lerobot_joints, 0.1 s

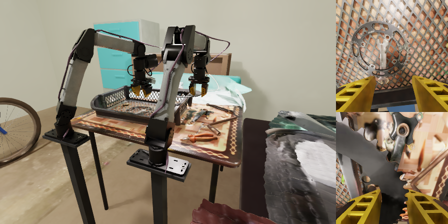R joints -4 118 112 -80 0 -7, 407 -261 139, 6 0 -100, 5 -100 1, 33. L joints -30 115 103 -75 -2 -19, 346 41 121, 6 0 -100, -17 -98 -1, 54. Camera -414 -449 373, 85 37 -37, 40 -92 -1
{"right_j1.pos": -4.1, "right_j2.pos": 118.2, "right_j3.pos": 111.7, "right_j4.pos": -80.2, "right_j5.pos": -0.1, "right_j6.pos": -7.0, "right_grip.pos": 35, "left_j1.pos": -29.6, "left_j2.pos": 115.1, "left_j3.pos": 103.0, "left_j4.pos": -75.1, "left_j5.pos": -1.9, "left_j6.pos": -19.4, "left_grip.pos": 57}

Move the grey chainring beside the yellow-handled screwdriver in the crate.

{"right_j1.pos": -5.1, "right_j2.pos": 115.8, "right_j3.pos": 112.1, "right_j4.pos": -79.1, "right_j5.pos": -1.1, "right_j6.pos": -9.0, "right_grip.pos": 0, "left_j1.pos": -31.4, "left_j2.pos": 121.9, "left_j3.pos": 109.1, "left_j4.pos": -78.3, "left_j5.pos": 0.3, "left_j6.pos": -21.2, "left_grip.pos": 57}
